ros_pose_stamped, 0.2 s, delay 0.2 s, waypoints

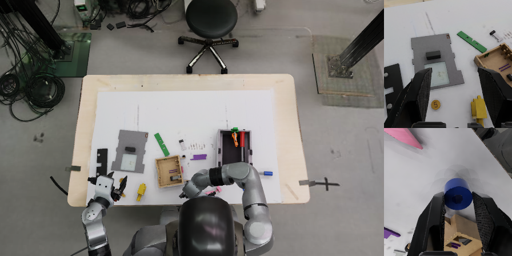R 152 29 34, 2 3 -100, -69 72 1, 25. L 195 281 181, 80 -27 -53, -30 -95 2, 45. Camera 65 38 1115, 31 -1 -95, -1 -100 1
right_pose: {position: {x: 0.1516, y: 0.0292, z: 0.0339}, orientation: {x: -0.373, y: 0.928, z: 0.009, w: 0.013}}
right_gripper: {position: 0.0251}
left_pose: {position: {x: 0.1946, y: 0.2814, z: 0.1810}, orientation: {x: 0.866, y: -0.128, z: 0.476, w: 0.084}}
left_gripper: {position: 0.0452}

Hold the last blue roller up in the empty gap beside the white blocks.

right_pose: {position: {x: 0.1859, y: 0.0248, z: 0.0856}, orientation: {x: -0.341, y: 0.934, z: 0.103, w: 0.038}}
right_gripper: {position: 0.0000}
left_pose: {position: {x: 0.2241, y: 0.2504, z: 0.1864}, orientation: {x: 0.836, y: -0.228, z: 0.484, w: 0.124}}
left_gripper: {position: 0.0467}
